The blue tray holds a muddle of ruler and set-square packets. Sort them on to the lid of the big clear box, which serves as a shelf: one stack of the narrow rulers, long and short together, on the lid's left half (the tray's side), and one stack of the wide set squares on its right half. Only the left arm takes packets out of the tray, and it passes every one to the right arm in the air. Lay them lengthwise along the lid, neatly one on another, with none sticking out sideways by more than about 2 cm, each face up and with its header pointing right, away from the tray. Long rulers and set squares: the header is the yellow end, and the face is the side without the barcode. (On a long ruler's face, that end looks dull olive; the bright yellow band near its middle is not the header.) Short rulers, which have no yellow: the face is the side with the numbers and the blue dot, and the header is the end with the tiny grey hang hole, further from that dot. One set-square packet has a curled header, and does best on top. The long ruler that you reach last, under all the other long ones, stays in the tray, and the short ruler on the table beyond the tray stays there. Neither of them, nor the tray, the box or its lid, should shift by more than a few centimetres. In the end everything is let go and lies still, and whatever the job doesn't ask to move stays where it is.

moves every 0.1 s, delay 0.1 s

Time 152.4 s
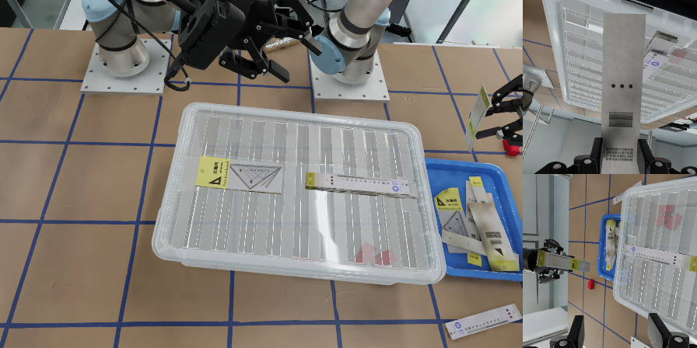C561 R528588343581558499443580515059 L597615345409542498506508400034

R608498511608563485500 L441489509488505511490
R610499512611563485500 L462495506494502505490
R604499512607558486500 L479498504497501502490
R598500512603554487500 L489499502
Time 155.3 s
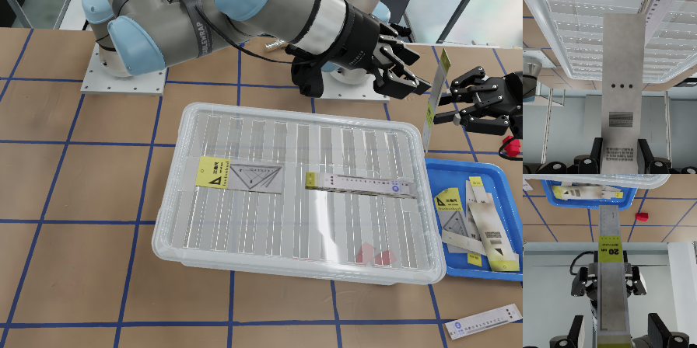C561 R572594346591542502497501600059 L584613347407536498502500400034

R526513500
R517508500
R511505500
R506503500501501500463
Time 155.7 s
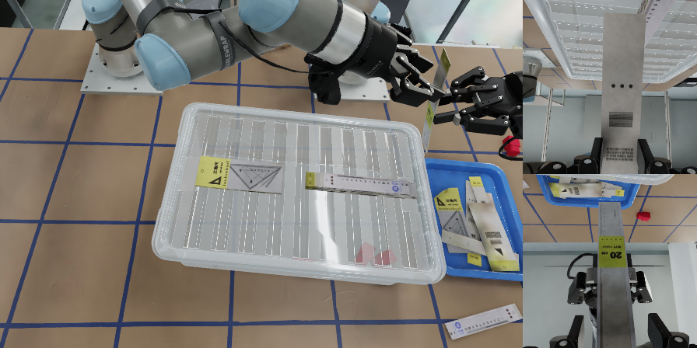C561 R578597346591542502497501600059 L584613347407535498502500400034

R503502500501501500463
R502501500501501500463
hold
R500501500500500500473
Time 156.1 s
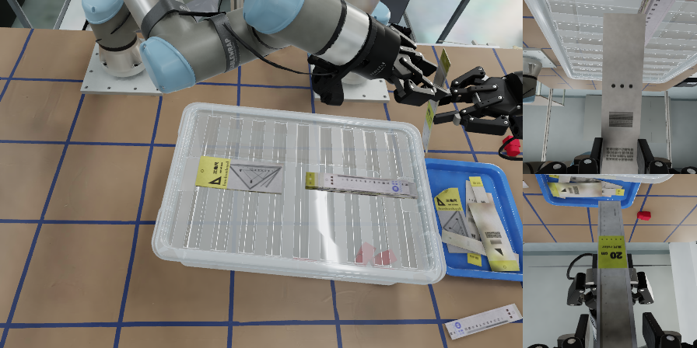C561 R579597346591542502498500600036 L584613347407535498502500400034

R500500500500500500487
R500500500500500500489
R500500500500500500489
R500500500500500500466 L500500500500500500523
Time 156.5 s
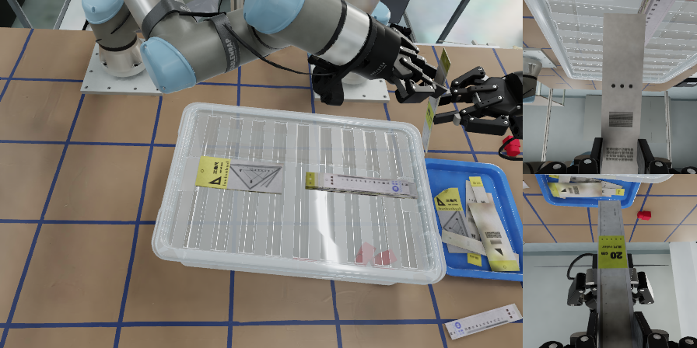C561 R579597346591542502498500600034 L584613347407535498502500400034

R500500500500500500466 L500500500500500500523
R500500500500500500466 L502499500500500500523
L503499500500500500523
R499500500 L518494500500500500516
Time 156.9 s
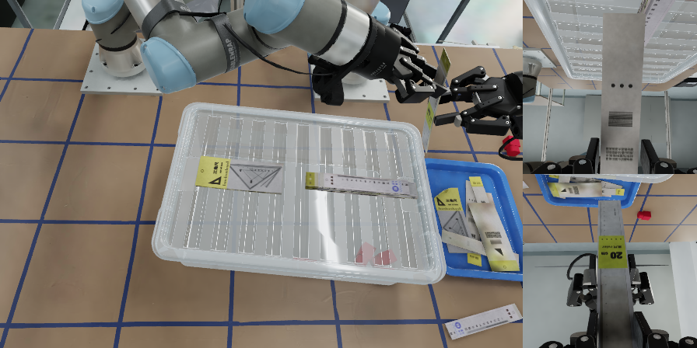C561 R579597346591542502498500600034 L584613347407535498503500400055

R499500499 L533490500
R490502496 L560486495500500498500
R480504492 L582484491500500496500
R467510486496498501490 L592492485501500486531
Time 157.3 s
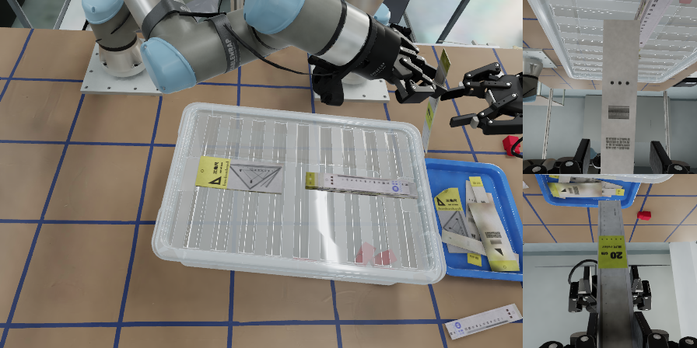C561 R577598345591542502498500600034 L597610346407537497503500400056

R456514483492496501490 L596502481501500476531
R448523480480491503490 L595526479501500464531
R444530478470486504490 L593547477502500455531
R442537478455478506490 L591566476502500449520
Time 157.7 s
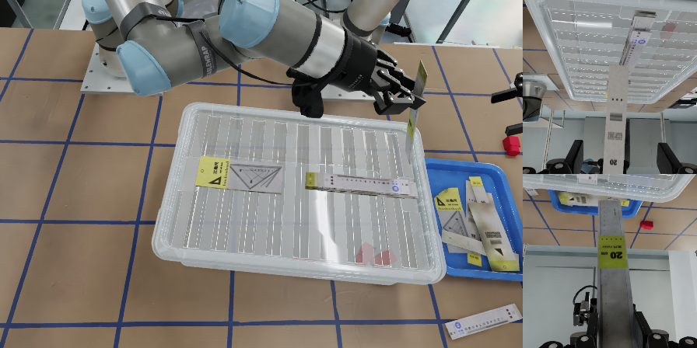C561 R568602341590544502493510599034 L616613342417555498502500400082

R442541478444472507490 L589578475502499446506
R452544482435466508490 L574584479501499444500
R462546486429461509490 L559586483501499443500
R475548491425457510490 L541584488500499445500
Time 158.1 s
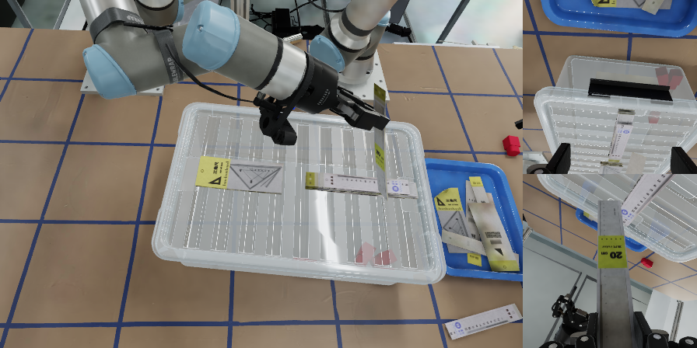C561 R555612336587550501470551581034 L636633337449586500501501400087

R484549495423453511490 L526581493500499447500
R490551497421449512490 L515563496500499457500
R494552498420446513490 L508546498500499466500
R497555500420443514490 L504528499500499478500
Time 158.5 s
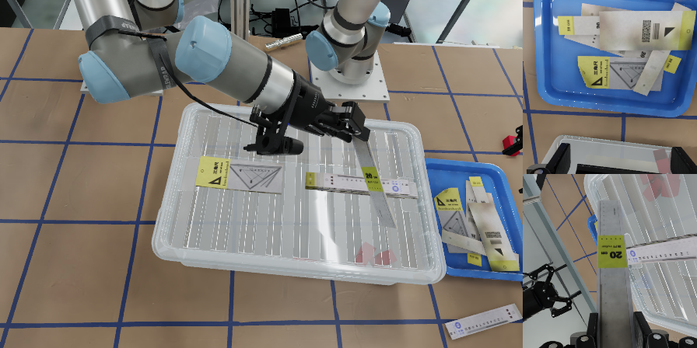C561 R551623335582558499444580519034 L642652335491600500502501400087

R498557500420440514490 L503515500500499487500
R499558500420437515490 L502507500500500493500
R499558500420434516490 L501503500500500496500
R499557500422433516490
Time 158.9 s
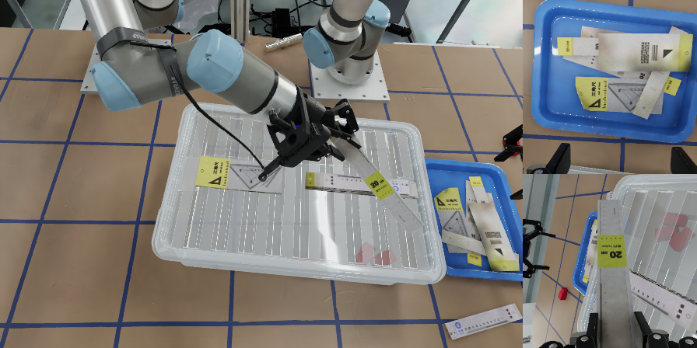C561 R551635335576565498442566452034 L642655335499600500502500400087

R499555500425433516490
R499549501433438515490
R499543501441444513490
R499533501455455511490
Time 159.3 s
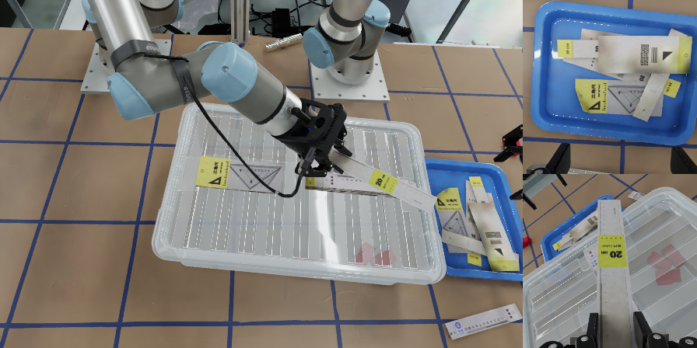C561 R551645335570572496471522407034 L642655335500600500502500400087

R499524501468467508490
R500515500481480505490
R500509501490489503490
R500505500495495501490
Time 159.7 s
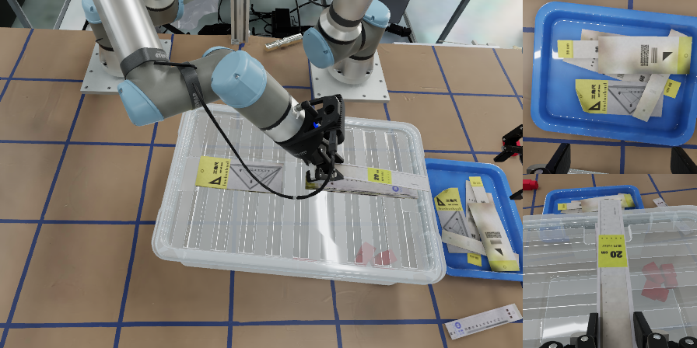C561 R551650335567574495491502400034 L642655335500600500502500400087

R500502500498498501490
hold
hold
hold
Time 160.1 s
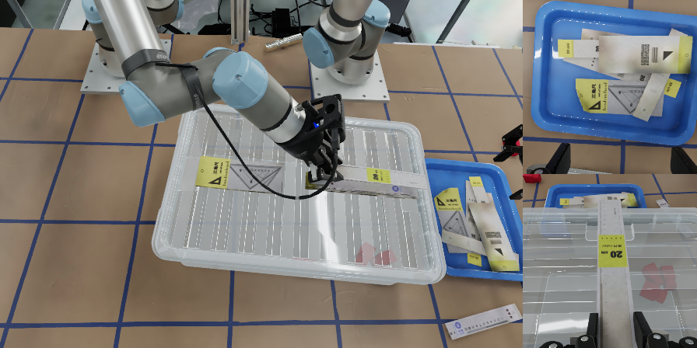C561 R551650335567575495493500400034 L642655335500600500503500400087

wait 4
R500501500 L504502498500496500500
R500503500 L508503496500492500500
R500506500 L521516491500474500500
R500509500 L533530485500458500500
R500512501 L544548481500441500500
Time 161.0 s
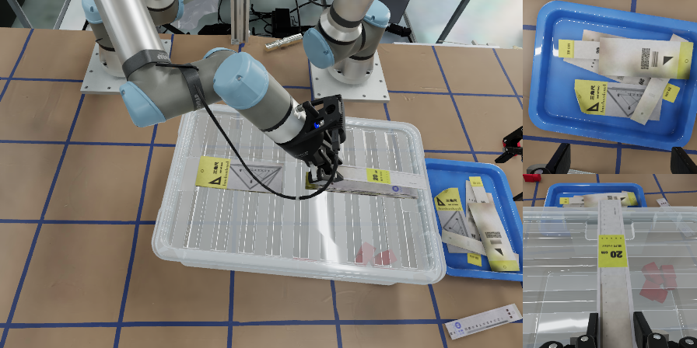C561 R551651335566575495493500400034 L647658333500600500520500402087

R500514501 L551562477500429499500
R500513501 L554572476501422499500
R500511501 L555578476501418499500
R500508501 L546582480501417499500
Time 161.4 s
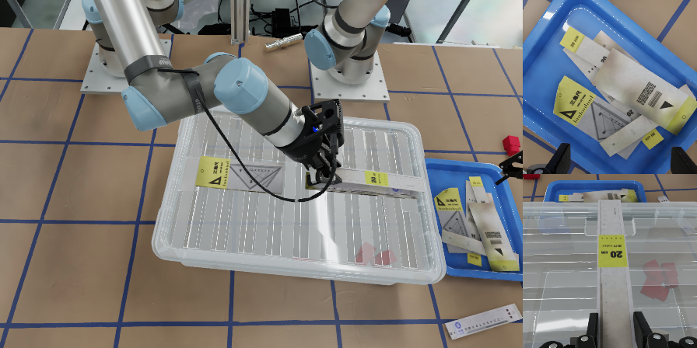C561 R551654335566575495493500400034 L659673327501600501574500433087

R500505501 L536583484500417499500
R500504500500499500522 L523579490500428499500
R500503500500499500522 L514574495500440499500
R500502500500499500522 L506557499500459499500
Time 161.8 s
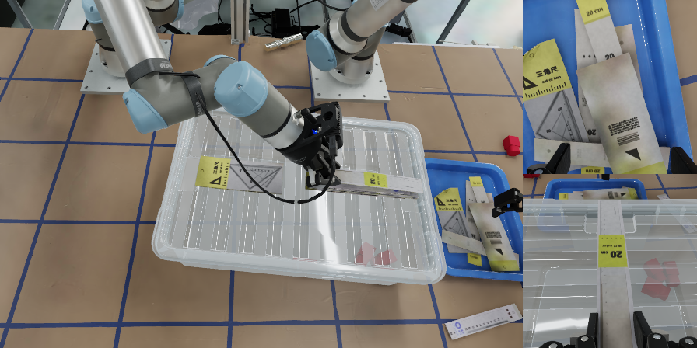C561 R551655335566575495493500400034 L666690324501600501599499483087

R500501500500500500522 L503541500500475499500
R499500500500500500521 L501525501500486500500
R499500500500500500507 L500515501501493500500
L499509501501497500500
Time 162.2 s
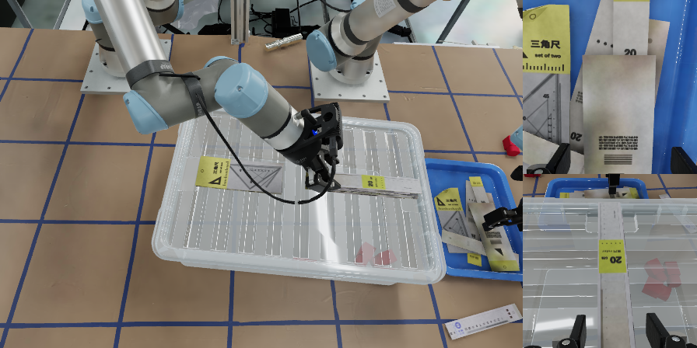C561 R551656335566575495493500400056 L667699324501600501600499504087

L499505501
L499504501
L499502500
L499502500
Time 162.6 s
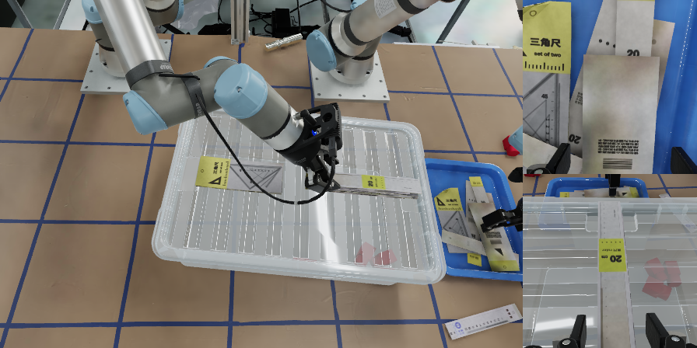C561 R551656335566575496493500400056 L667700324501600502600499505087

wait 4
R500497500 L500502500
R500496500 L500504500
R500489500 L500509500
R500482500 L500513500
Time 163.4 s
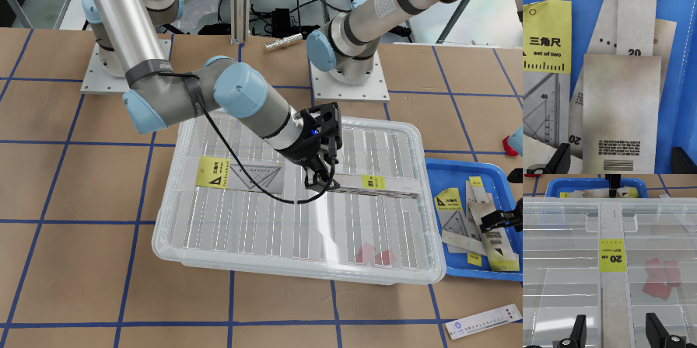C561 R551655335566575496493500400056 L666701324501600502600498505087

R497475500 L500517500
R493470500 L500519500
R488467500 L500517501
R485465500 L500514501
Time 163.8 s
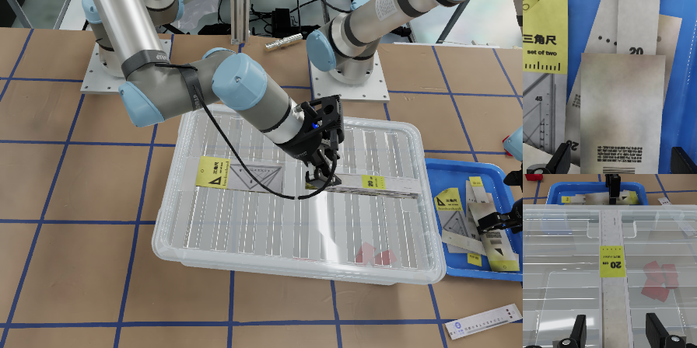C561 R550649335566575496493500400056 L666705324501600502600498505087

R483466500 L500510501
R482467501 L500506501
R484473501 L500504500500500500474
R487479500 L500502500500500500474
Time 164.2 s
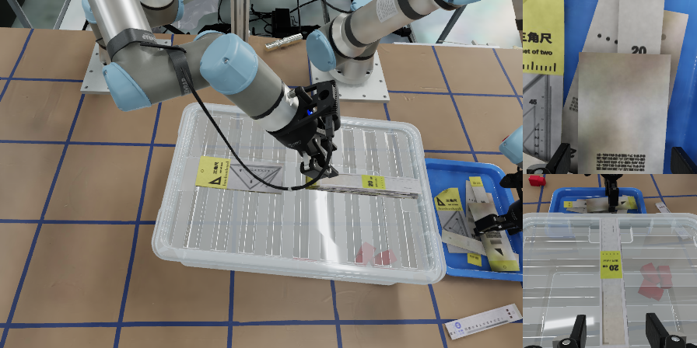C561 R545641336566575496493500400056 L666707324501600502600498505087

R491486500 L500501500500500500474
R495492500
R498495499 L500500501500500500486
R499498499 L500500501500500500489
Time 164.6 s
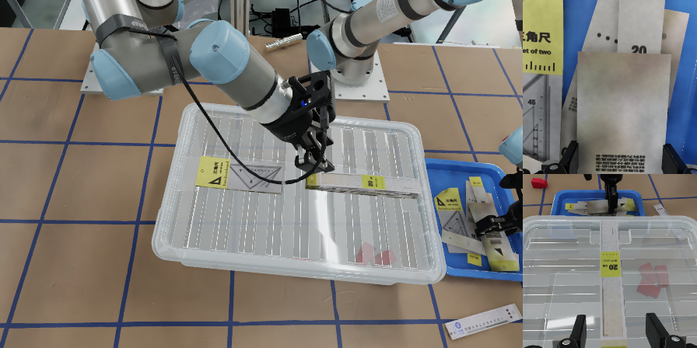C561 R543638336566575496493500400056 L666707324502600502600498505073

L500500501500500500489
L500500501500500501489
hold
R500494500 L500497501
R500490500 L500494501
R501471500500501500532 L500479500
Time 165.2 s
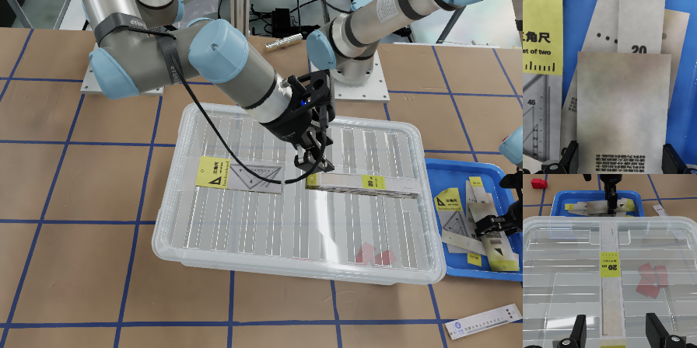C561 R543637336566575495493500400056 L666707324501600502600499505073

R501454501500501500532 L500464500
R503437502503504499532 L500438499499501500490
R506424503506506498532 L500418499499502501490
R511417506515515496523 L490402502498512509490
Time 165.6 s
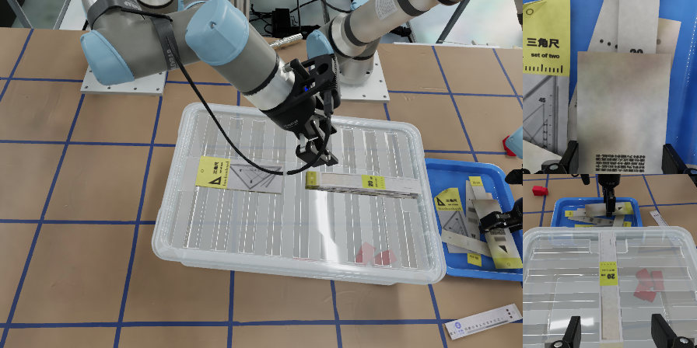C561 R544623336567574495490502400083 L666695324500600502600500504073

R515412507523523494508 L480391505497521516490
R520413509535534491500 L457385511493536528490
R524415511545543489500 L436381517488548538490
R527431512554550488500 L416379523480556544490
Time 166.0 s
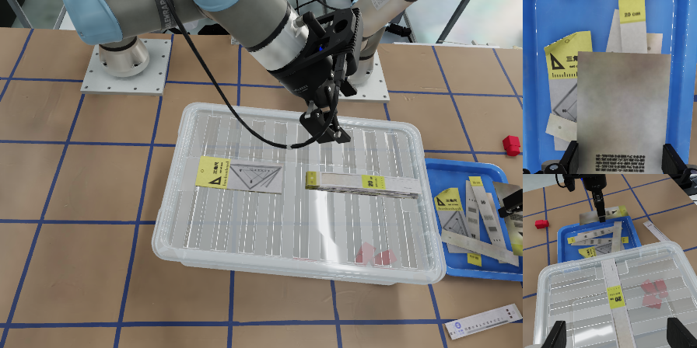C561 R548603337571571496467528410087 L657670326479598501595520477073

R528447512560554487500 L402377527473560549490
R529466512565555487500 L393376530464559550490
R530481512568555487500 L389375531458557551490
R531491512572555487500 L387381531450552551490
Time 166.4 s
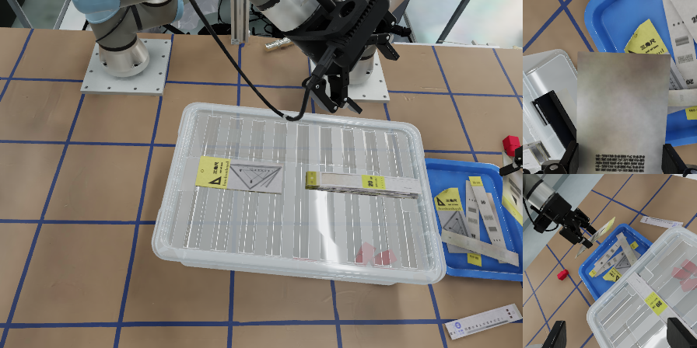C561 R554592340576565497442567454087 L633643333441581499558541430073

R532496512576556487500 L385386532444548552490
R533500512580555487500 L384404532444540549490
R533502513583556487500 L381420533444533546490
R534503513587555487500 L389441531454524537490
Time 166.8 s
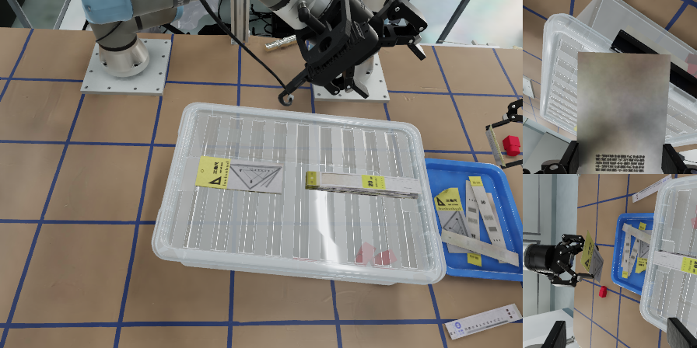C561 R559590342581559499442581508087 L612624339417556498521527406073

R535503513591555487500 L396459529465516528490
R535503513592553487500 L420474522477509518490
R535503513593551488500 L444485516487504510490
R532503513587546489500 L467492509493502505490
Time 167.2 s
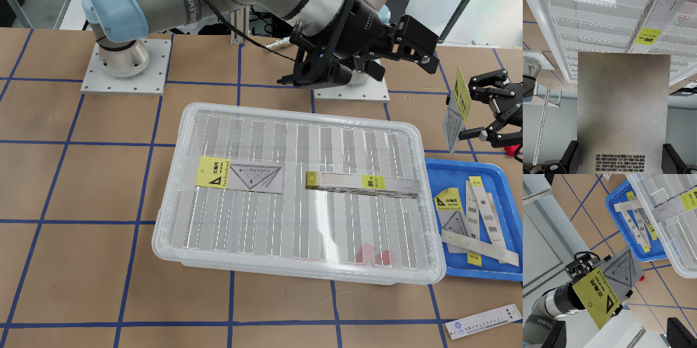C561 R565590344586552500461564566087 L589614346407535497505503400073

R530503512581541490500 L482496505496501502490
R524504510568533492500 L491497503
R519504508554525493500 L495498501
R514504506538517495500 L497498501
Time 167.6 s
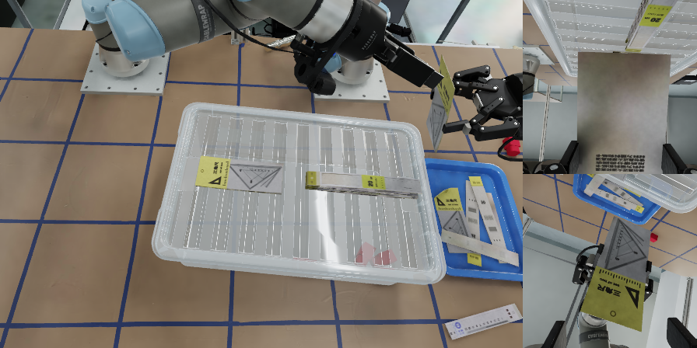C561 R571590346590544501491515599087 L585614347406533496504500400073

R509504504522510497500 L498498501
R505504502511505499500 L499498500
R503504501506502500500
R502504501
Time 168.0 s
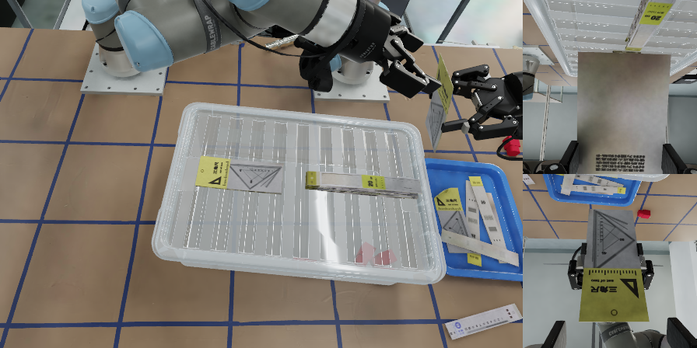C561 R573590347591542502498501600087 L585613347406534496504499400073

R502504501
R501504501
R501502500
hold
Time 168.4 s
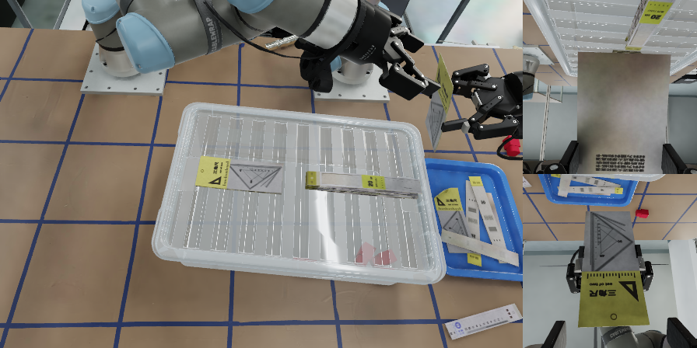C561 R573591347591542502498500600087 L585613347406534496504499400073

hold
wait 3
R502502500
R505505500
R513511500499501500500
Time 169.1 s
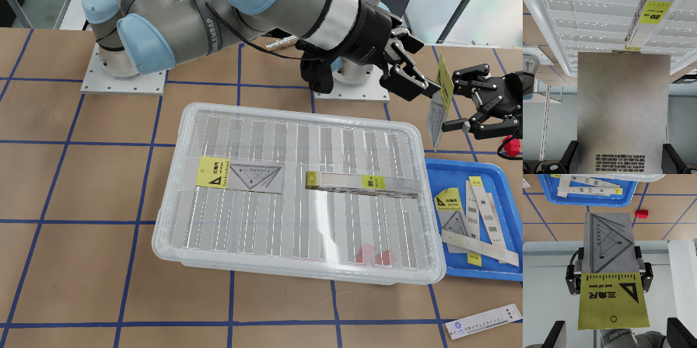C561 R573591347591542502497500600087 L585613347406534496504499400073

R520515499
R526517499
R529518499
R527515500
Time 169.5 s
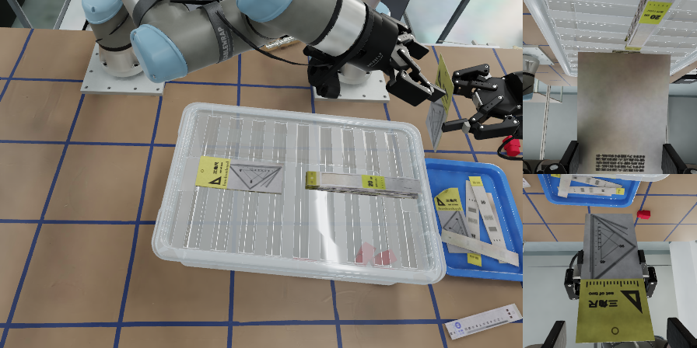C561 R578595347591542502498501600087 L585613347406534496504499400073

R523513500
R516509500
R510506500
R506503500500500500474
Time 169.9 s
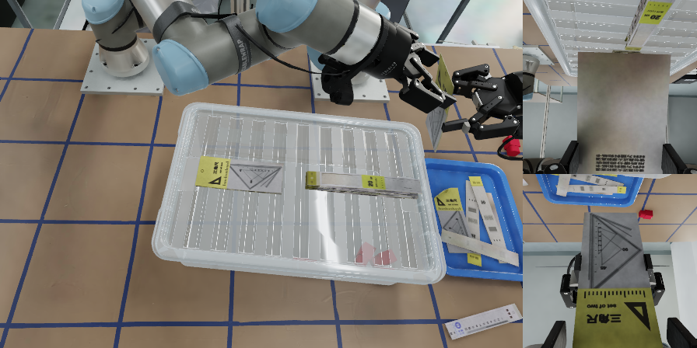C561 R584598347591542501498501600087 L585613347406534496504499400073

R504502500500500500474
R502501500500500500474
hold
R500499500500500500483
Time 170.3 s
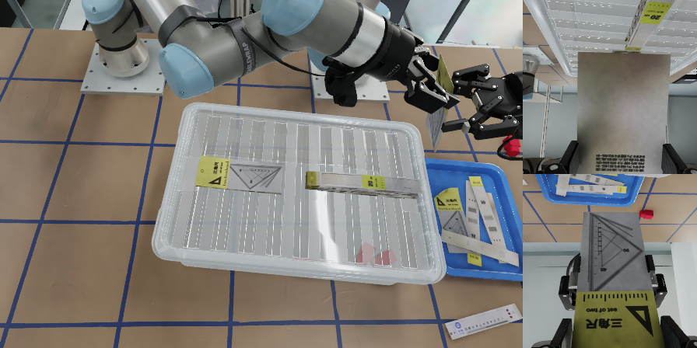C561 R585598347591542501498501600074 L585613347406534496504499400073

R499499500500500500488
R499499500500500500488
R499500500500500500460 L500500500500500500515
R499500500500500500460 L500500500500500500515
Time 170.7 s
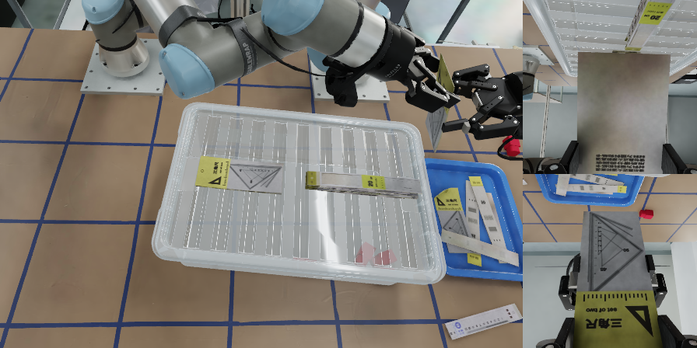C561 R585598347591542501498501600074 L585613347406534496504499400073

R499500500500500500460 L501499501500500500515
L503499501500500500515
L518494500500500500511
L532490500
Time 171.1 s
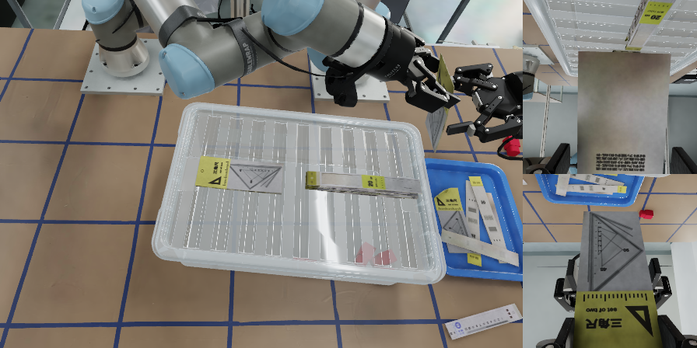C561 R584598347591542501498501600074 L586613347406533496504499400088

R491501499 L559486495500500498500
R484503499 L581484491500500496500
R464510498496498501490 L592493485501500485500
R447516497492497501490 L597502481501500476500
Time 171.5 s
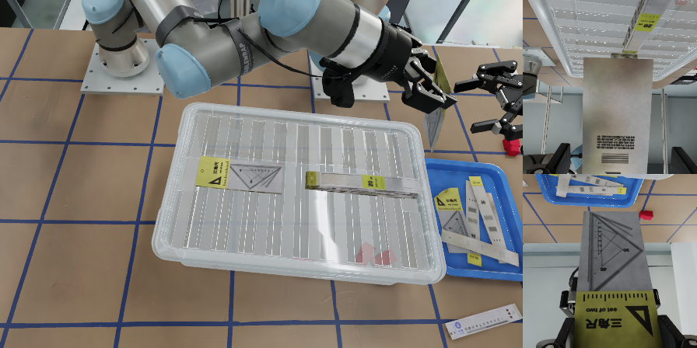C561 R580599346590543502498501600074 L602610345407538496504499400088

R426526495480491503490 L595526478501500464500
R410534494470486504490 L593546476502500455500
R398542494455478506490 L590565475502500449500
R393547494446473507490 L588576475502499446500
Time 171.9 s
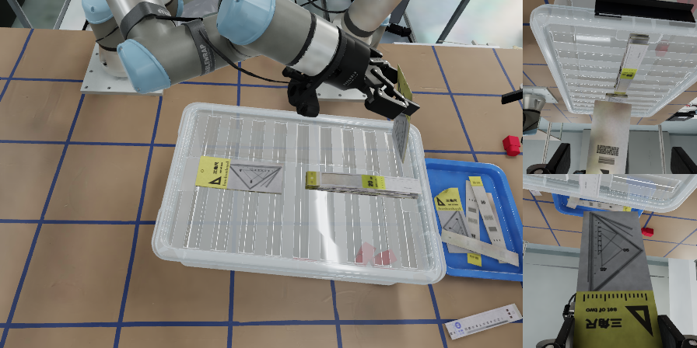C561 R560607344589546501487524596074 L624620340425566498502500400088

R415538496454476506490 L566561480501499458500
R416539496449472507490 L552563484501499457500
R435530497460477506490 L533544490500499469500
R429533496454474507490 L526552492500500465500
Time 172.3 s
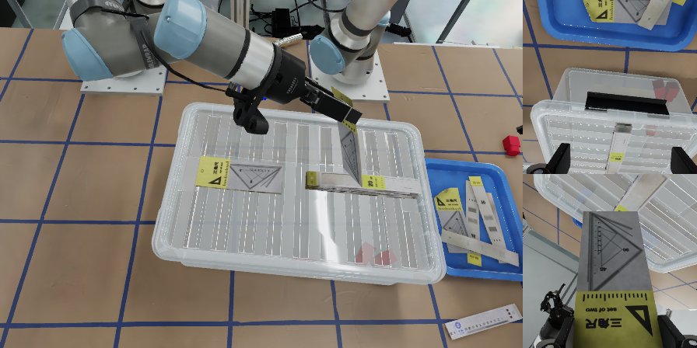C561 R540616343586551500466557575074 L638635336453588499503500400088

R445526497464479506490 L517539495500500473500
R435531496457474507490 L512547496500500468500
R447525497466479506490 L508534498500500476500
R436531496458473507490 L505543499501500470500
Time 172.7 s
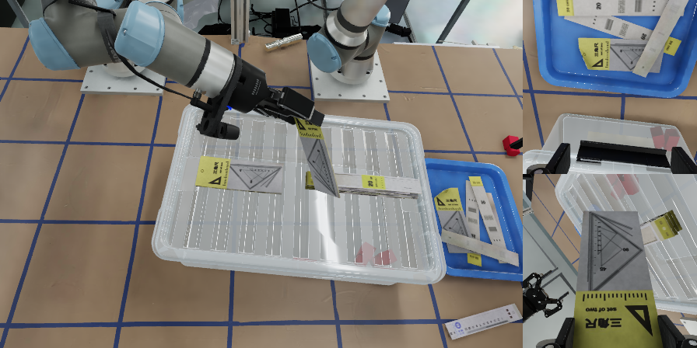C561 R527622343584555499452574548074 L641645335473596499503500400088

R448525497466478506490 L504532499500500477500
R437530496459472507490 L503527500500500479500
R448525497467477506490 L502516500500500486500
R436530495460471508490 L501513500500500487500
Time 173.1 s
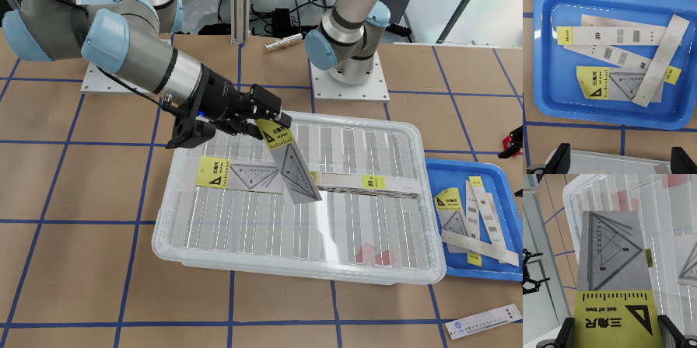C561 R513628342581559498442580512074 L642653335491600500502500400088

R448525496468476506490 L501508500500500491500
R441532496459469508490 L501505499500500493500
R435538496452462510490 L501502499500500496500
R441545496444454512490
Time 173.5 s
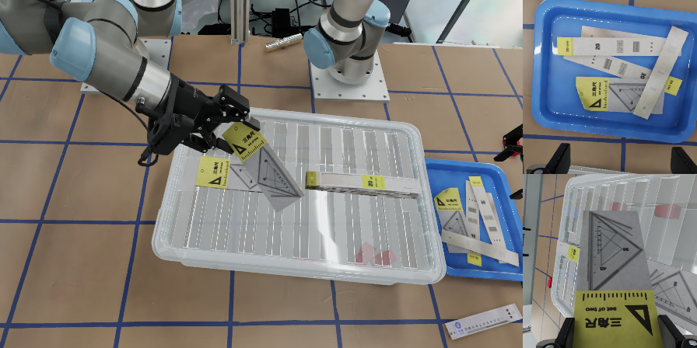C561 R498637340577564497439572467074 L642655335499600500502500400088

R449549497439448513490
R464550498438444514490
R476550499438442514490
R486545499445447513490
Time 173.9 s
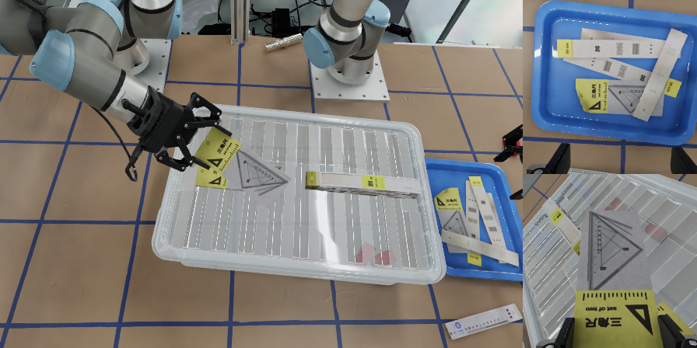C561 R488647340571570496458538417074 L643655335499600500502500400088

R492540499452452512490
R496529499465464509490
R499521499476475506490
R500513499486485504490
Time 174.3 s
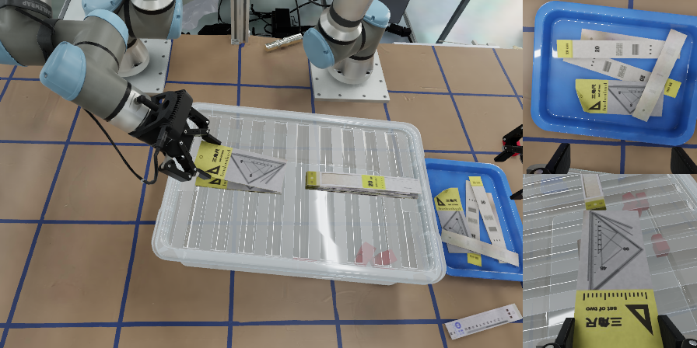C561 R486654340567574495486506401074 L643655335500600500502500400088

R500508500492492502490
R500505500496496501490
R501503500
R501502500
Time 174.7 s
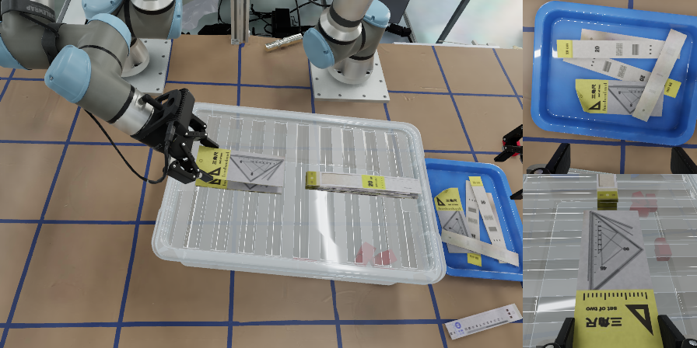C561 R486656340566575494492500400074 L643655335500600500502500400088

hold
hold
hold
hold
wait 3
